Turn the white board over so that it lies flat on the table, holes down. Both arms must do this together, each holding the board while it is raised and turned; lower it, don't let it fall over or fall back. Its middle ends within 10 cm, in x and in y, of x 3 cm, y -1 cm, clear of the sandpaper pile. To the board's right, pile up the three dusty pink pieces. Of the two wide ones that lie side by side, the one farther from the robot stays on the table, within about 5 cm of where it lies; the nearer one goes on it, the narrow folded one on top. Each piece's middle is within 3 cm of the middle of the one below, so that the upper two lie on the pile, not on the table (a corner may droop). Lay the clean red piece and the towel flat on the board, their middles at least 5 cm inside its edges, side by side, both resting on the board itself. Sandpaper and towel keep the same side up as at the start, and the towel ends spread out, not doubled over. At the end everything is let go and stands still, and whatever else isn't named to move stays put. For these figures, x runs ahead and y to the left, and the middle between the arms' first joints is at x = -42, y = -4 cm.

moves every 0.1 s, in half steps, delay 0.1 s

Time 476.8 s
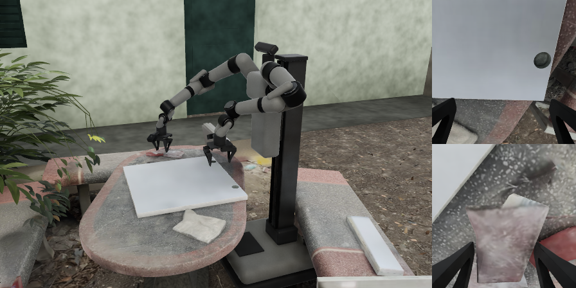C519 R427686762500600498414500552059e488591795 L506662655500599514590494542090e577571624

R535504554502528501500 L526510476519482496500e526468510
R536508552502528501500 L526510471519480496500e525466512
R542510554502534501500 L522504470522476500500
R534510545503526499500 L511500470515482501500
R528528540503520499500 L522506470518480498494
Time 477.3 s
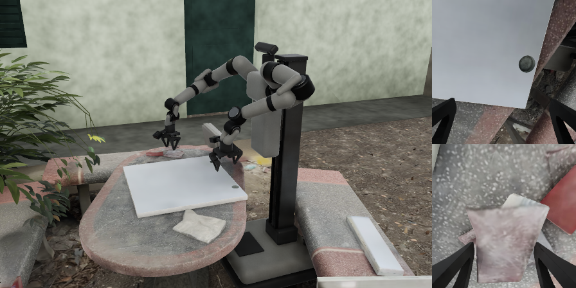C519 R436687774500600499429500570059e493592803 L512663649499596528583485554090e584566625

R522540532502520501500 L528510476527476497494
R514540518499512502500 L535512464527472495495
R505534508 L534512461527472495500
R492516503501502503516 L533510470529472496500
R489504502501500503516 L534510468529470496500
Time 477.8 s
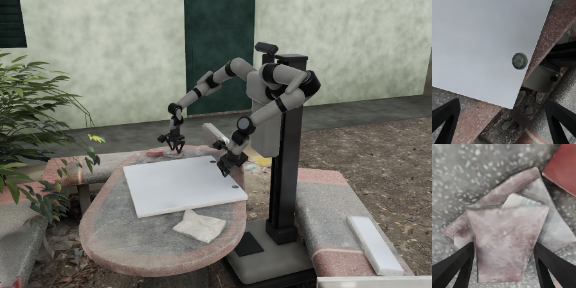C519 R440694778501600499435501576064e495594806 L518666643492586551569468565082e588563626

R490486498500500504510 L533512470529472496500
R492472503 L535512470529472496500
R493456502 L533512474529472496495
R491446507 L534512472529472496495
R492448505 L535516475532472495495
